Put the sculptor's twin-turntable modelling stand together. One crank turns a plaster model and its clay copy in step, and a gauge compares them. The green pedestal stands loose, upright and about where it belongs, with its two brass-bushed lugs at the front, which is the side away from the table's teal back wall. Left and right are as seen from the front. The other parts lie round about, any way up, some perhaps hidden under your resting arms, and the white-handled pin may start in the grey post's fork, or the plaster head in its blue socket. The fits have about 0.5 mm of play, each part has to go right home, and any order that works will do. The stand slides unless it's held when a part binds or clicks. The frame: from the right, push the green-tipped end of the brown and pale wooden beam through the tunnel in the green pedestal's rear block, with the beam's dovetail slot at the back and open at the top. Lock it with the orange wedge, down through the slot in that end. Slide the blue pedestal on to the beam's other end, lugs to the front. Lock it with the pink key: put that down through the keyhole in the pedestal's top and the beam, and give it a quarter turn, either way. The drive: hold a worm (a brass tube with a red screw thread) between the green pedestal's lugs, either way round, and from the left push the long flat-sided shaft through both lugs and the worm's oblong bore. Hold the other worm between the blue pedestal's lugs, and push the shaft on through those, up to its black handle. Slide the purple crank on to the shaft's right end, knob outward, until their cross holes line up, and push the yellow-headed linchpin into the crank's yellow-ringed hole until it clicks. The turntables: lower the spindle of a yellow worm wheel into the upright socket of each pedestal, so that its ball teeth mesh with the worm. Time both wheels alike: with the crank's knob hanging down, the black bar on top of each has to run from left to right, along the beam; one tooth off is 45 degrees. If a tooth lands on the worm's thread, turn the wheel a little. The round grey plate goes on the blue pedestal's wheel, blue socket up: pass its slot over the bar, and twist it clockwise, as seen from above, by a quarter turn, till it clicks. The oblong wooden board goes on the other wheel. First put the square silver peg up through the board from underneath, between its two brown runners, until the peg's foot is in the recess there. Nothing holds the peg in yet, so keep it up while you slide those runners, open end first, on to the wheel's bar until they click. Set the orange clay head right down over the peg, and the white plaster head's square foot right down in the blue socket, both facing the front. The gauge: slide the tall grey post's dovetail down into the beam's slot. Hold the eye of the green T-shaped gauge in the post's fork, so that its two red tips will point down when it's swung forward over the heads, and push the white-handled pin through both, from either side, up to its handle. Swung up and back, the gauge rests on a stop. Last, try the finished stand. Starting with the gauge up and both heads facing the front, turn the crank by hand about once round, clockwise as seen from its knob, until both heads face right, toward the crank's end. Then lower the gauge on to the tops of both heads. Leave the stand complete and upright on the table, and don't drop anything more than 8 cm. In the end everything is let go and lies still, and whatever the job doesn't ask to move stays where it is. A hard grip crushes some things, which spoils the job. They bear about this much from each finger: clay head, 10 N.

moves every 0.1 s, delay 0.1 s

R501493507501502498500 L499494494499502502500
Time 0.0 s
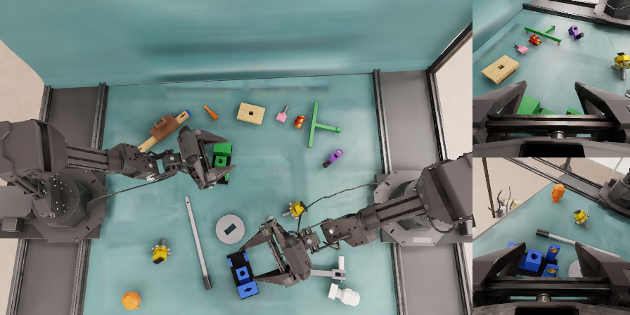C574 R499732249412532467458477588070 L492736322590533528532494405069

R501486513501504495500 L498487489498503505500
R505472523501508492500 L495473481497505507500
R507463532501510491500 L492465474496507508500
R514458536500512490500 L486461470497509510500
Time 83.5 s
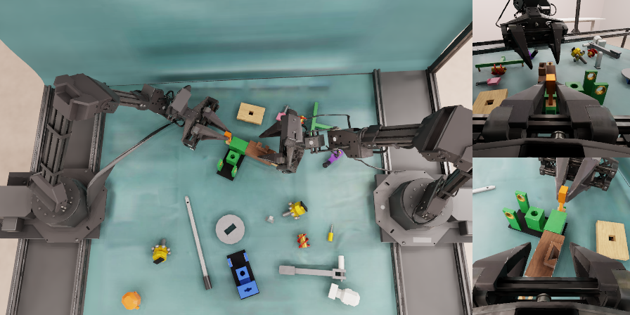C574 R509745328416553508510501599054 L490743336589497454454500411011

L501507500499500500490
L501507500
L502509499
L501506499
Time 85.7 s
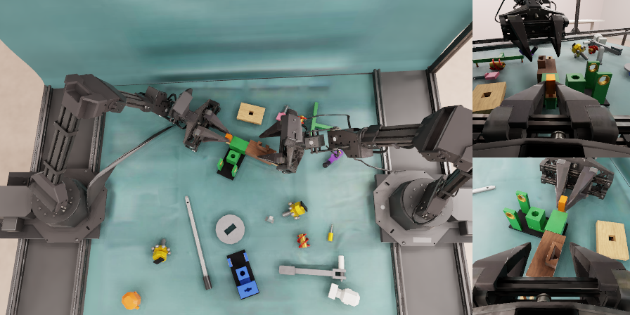C574 R509745329416553509511499599054 L491747336588495453453500412011

R497463492522499492500 L500503499500500501490
R499453482524498490500 L500500499500500500490
R504451464519492487500 L500500499500500500518
R509454451512488486500 L500501499500500500518
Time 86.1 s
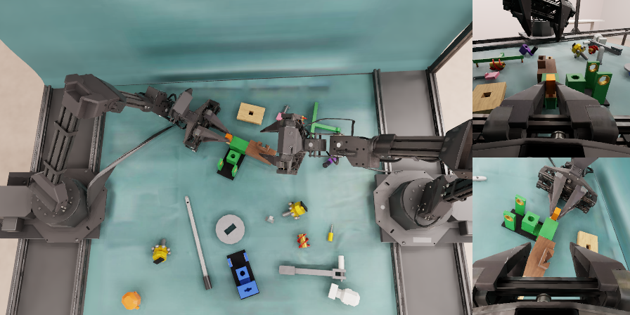C574 R510734326422558523507471595054 L491747336588496453453500412013

R507467451509485486500 L500500500500500500514
R502479457504484489500
R499483448500479488500
R493486434500471485500 L493499503
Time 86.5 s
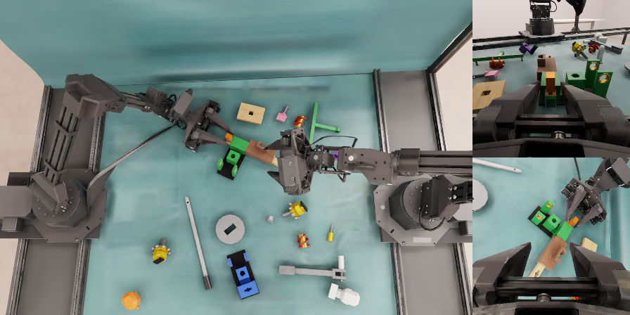C574 R512724310430569517483460590054 L491748336588496454454499411028

R488488422501463482500 L485500507
R482497421503458481500 L482494509502498500500
R478506424505456480500 L480490511503496501500
R475518429506455480500 L491471501509491501528
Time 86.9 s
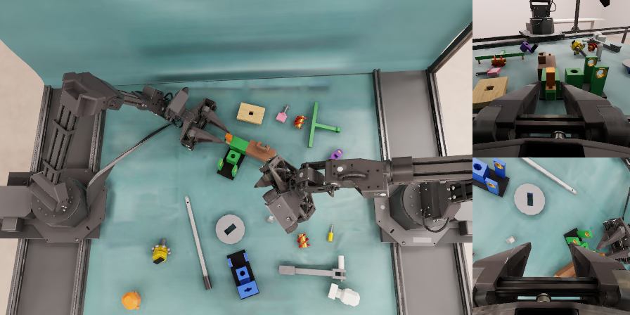C574 R507722282448585489431466564054 L486748338589497455455500411028

R474526432506454480500 L503454492515487501528
R478534436506454481500 L506446483517484501516
R482536436505454482500 L505447476517484501500
R490535442503458484500 L503456487518479505500
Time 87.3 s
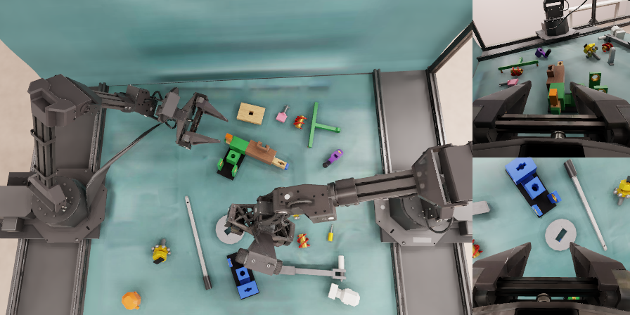C574 R499732263476594477404480520054 L487735337595505469469516406055

R496533447502461485500 L503464500520474508500
R500526458500469489500 L503476516520472512500
R501519467499476491500 L502486524517472514500
R501509480499487495500 L501495529512474517500
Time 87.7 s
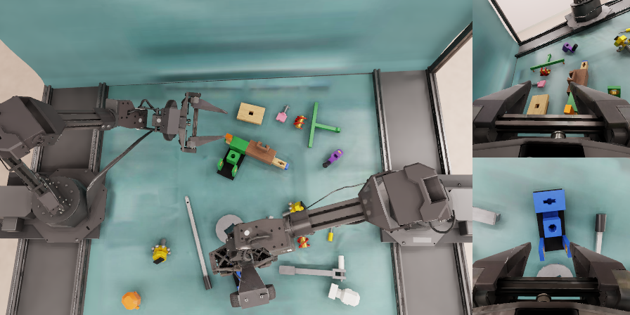C574 R497746246505597476404498473054 L489723340597521507497542409055

R501501490499494498500 L499499528508476519500
R500497494 L499501522503480520500
R499495495 L500499516500482520500
R500496496 L499500504496487521500
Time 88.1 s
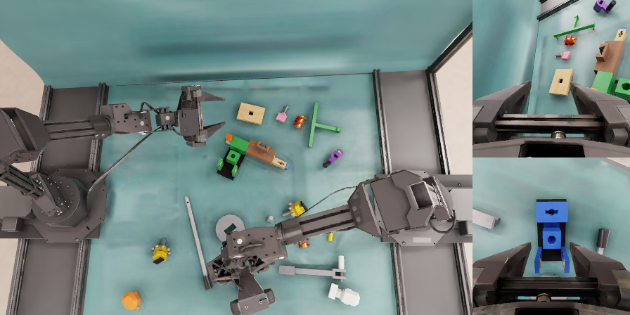C574 R498747244508597476405500469054 L487726349583544533507551414055

R500496496 L499502493493491521500
R500496496 L499502487492495519500
R500497496 L501499484492499513500
R501498497 L502500475488502514500
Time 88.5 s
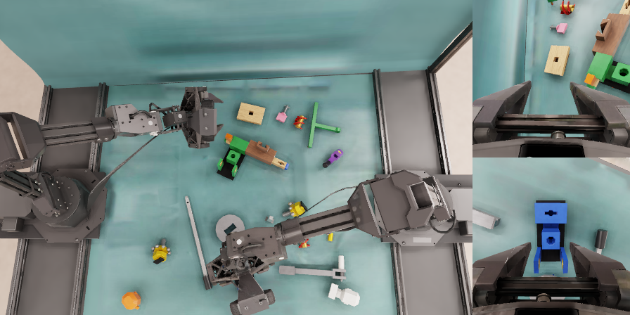C574 R497746243508597476405500468054 L486730346567565535501547412055

L508503462481506516500
L514507450476513518500
L528517456475518513500
L539525468474520508500
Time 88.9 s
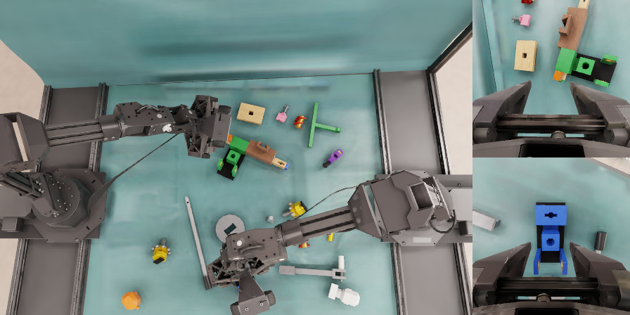C574 R498746243508597476405500468054 L488733334554583513483526405055

L543528487478517500500
L542527501482513495500
L534520510487508493500
L527514510490506493500
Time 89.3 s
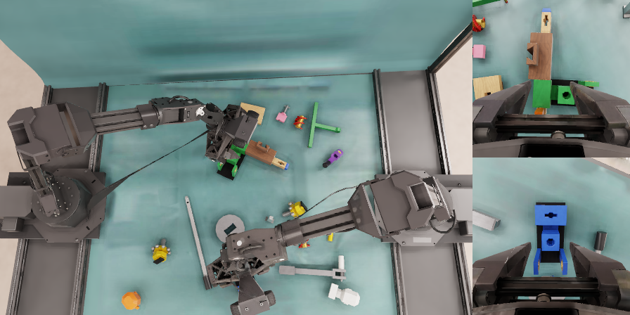C574 R498746243508597476405500468054 L501744327551584480461503408055

L517505507494503495500
L509499504497500497500
L504495502
L503495502
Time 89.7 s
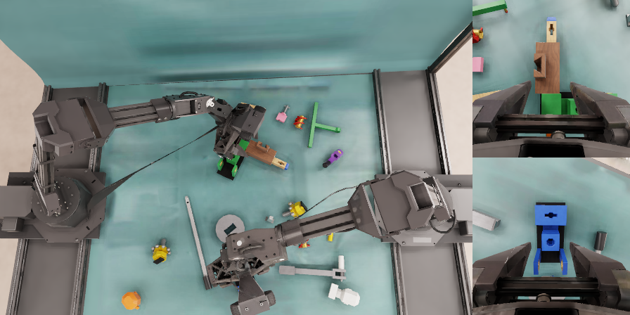C574 R498746243508597476405500468054 L506747329554580473457498410055

L502495502
L502495502
L502496502
L501497502
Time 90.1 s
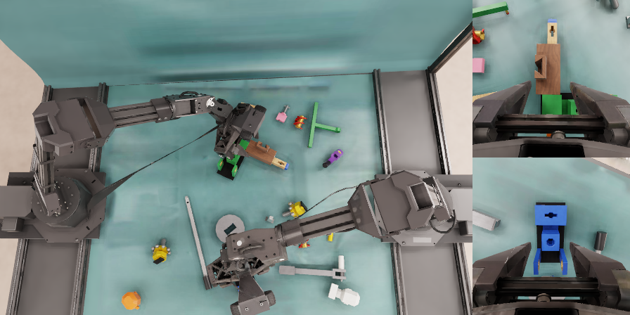C574 R498746243508597476405500468054 L507747329554579473457498410055

L500498501
hold
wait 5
R500508500 L502507500
R499516499501501499500 L505516500501500500500
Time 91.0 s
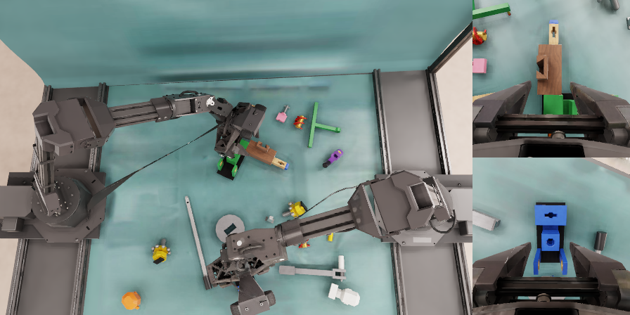C574 R498746243508597476405500468054 L507746329555579473458498409055

R500522498 L507521499
R502527497 L508523497
R504522497501500498483 L506515496500500501492
R505515497501499498483 L504509495500500501492
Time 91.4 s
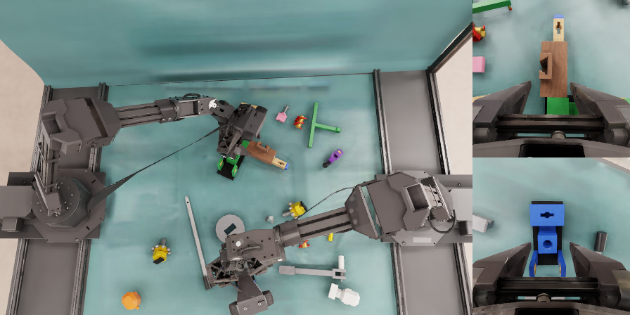C574 R496750243506597476405499469047 L508752331555579474459499409052

R505511498501499498490 L503505495500501501495
R504510497 L503504495
R504510498 L502504496
R504510498 L502505495
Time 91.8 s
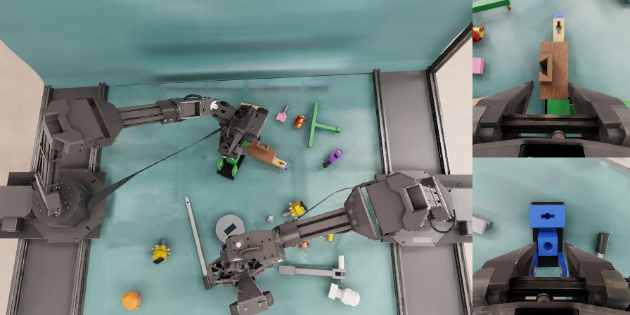C574 R497751242507597476405499469038 L509752330555579474458500409048

R503508498 L501504496
R502505499 L501501498
R501502500
R500501501500500500471 L500501500500500500468
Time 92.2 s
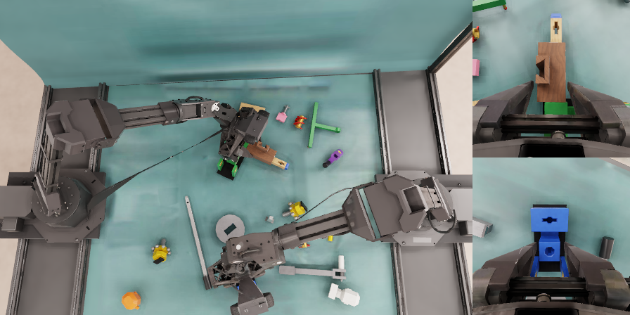C574 R498753242508597476405500468038 L509753329554580474458499409048

R500501501500500500471 L500500500500500500468
R500500500500500500482 L500500501500500500479
R500500501500500500482 L500500501500500500479
R500500500500500500482 L500500500500500500479
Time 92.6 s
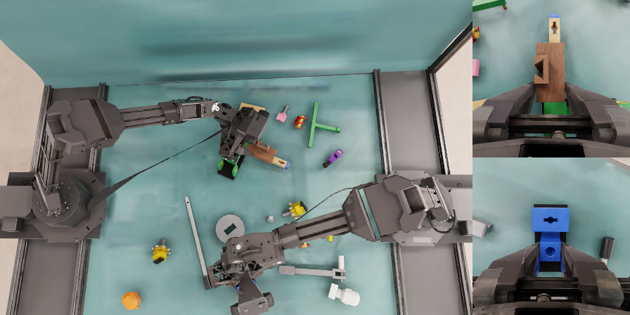C574 R498753242508597476405500468028 L509753329554580474458499409038

R500489500 L497500500500497500490
R500478500 L494500500499494500490
R499470500 L491500499500492500490
R495463499 L487500499500492500490
R493466498499501504490 L486500497499492500490
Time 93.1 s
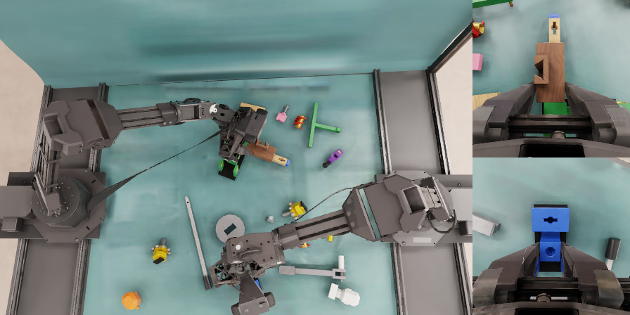C574 R500750242513597478406505467028 L508753330557579479465500406038

R492473498498501504490 L486500496499492500490
R493479498498501504490 L486500496499492501490
R493481498498500504490 L486500496499492501490
R493481498498500504490 L486500495500492501490
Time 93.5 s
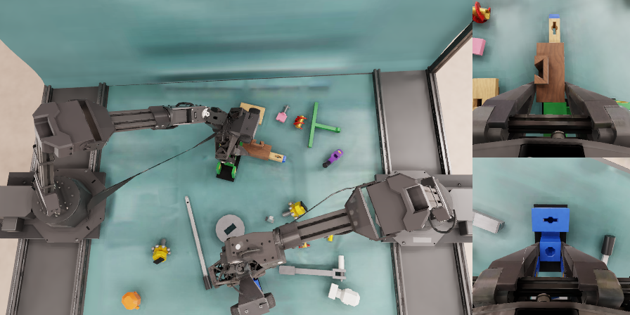C574 R500748242513597478406505467028 L505753330559579484475499403038

R492481498498501505490 L485499496500491500490
R494485498499501504490 L485499496500491500490
R496491499 L486499495499492500490
R498496500 L489499495499494501490
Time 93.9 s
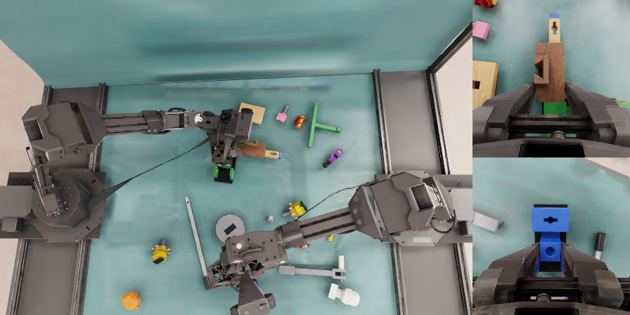C574 R498744242509597477405501468028 L501753331561579491486499401038

L489500495499494501490
L489499495500495500490
L488499495500495500490
L491499496500497500490
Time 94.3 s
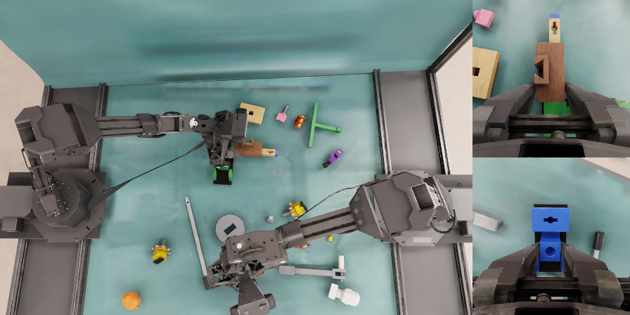C574 R498744242509597477405501468028 L499753330561579495493499400038

L494499496
L495499496
L496499496
L496499496
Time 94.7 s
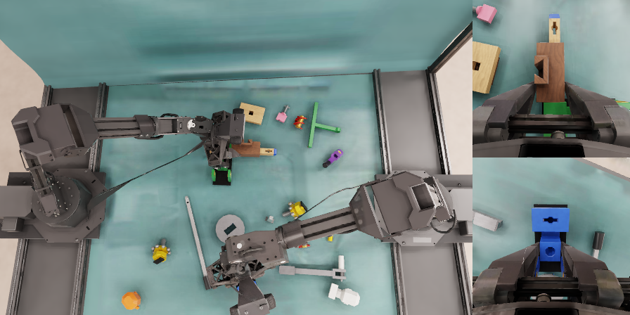C574 R498744242509597477405501468028 L498753330561579496496499400038

L496499496
L497499497
L499499498
hold
